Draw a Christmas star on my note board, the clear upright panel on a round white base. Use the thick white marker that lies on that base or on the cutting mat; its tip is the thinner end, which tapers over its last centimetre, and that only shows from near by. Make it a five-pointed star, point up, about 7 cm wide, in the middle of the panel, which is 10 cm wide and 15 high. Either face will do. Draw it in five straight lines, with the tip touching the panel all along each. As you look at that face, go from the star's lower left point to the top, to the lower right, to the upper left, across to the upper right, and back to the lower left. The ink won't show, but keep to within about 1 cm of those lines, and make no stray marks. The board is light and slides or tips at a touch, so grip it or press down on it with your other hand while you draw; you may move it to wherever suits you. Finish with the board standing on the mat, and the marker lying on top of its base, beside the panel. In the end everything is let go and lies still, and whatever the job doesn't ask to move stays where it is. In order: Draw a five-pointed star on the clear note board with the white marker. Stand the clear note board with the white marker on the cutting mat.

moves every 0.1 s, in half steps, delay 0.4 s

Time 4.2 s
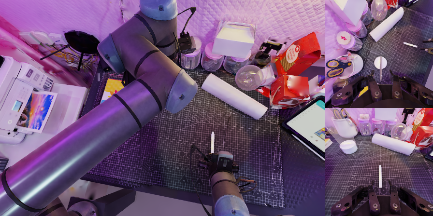C570 R536687263508585553599500486046 L491646329500600500516500401050

R504538526500498502460 L496536500500500500460
R501522516500500502460 L496524500500500500460
R501512512500500502460 L496516500500500500460
R501506508 L496510500
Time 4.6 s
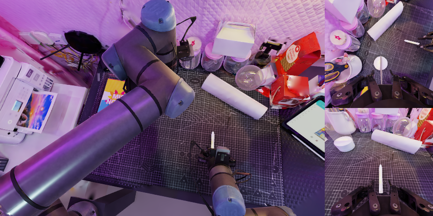C570 R537697268507585553599499487046 L491653328500600500512500401050

R501502506500500500470 L496506498500500500460
R500500504500500500484 L496504498498500500474
R500500502500500500490 L496504498498500500489
R500500502500500500490 L496502500500500500490
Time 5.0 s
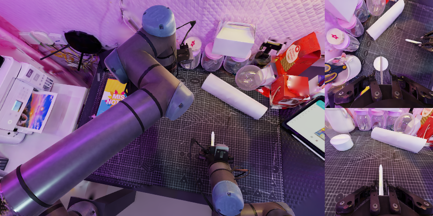C570 R537700270507585553599500487023 L491656328500600500512500401034

R500496500500500500490 L496498500500500500493
R500490500 L498496500500500502495
R498468498500498504490 L496486496500498502495
R496446498501496506490 L496474494500496502495
